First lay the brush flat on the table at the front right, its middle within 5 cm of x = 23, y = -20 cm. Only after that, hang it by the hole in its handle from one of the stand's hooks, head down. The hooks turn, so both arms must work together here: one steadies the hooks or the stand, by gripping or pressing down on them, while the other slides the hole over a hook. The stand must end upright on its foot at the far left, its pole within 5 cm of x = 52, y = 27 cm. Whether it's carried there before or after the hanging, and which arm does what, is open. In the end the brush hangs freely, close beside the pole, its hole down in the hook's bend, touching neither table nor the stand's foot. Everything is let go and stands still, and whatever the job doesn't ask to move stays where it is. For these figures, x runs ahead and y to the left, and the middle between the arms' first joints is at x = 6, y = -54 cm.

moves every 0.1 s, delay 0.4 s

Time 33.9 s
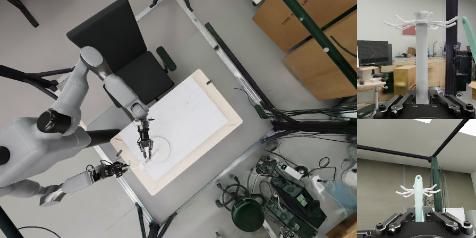C588 R428678192583452528533501405012e282714134 L451692194517499402402500483019e382661334

hold
hold
R501500500
R503501500
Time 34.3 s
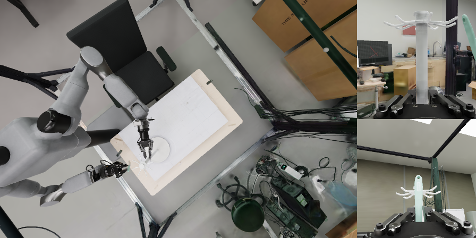C588 R428677192583452528533501406012e283714134 L451692194517499402402500483019e382661334

R505503501
R507504500500499500490
R505503501
R504503499e501505506
R502502500e499505507
R502503499
R501502499
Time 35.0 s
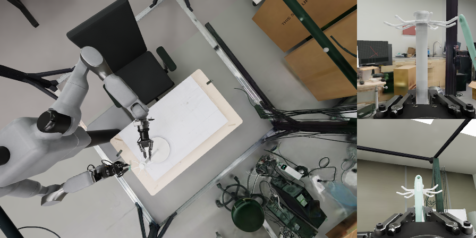C588 R430677193582451529534501406012e284714135 L451692194517499402402500483019e382661334

R500502499
R500502499
R500502499
R500502499
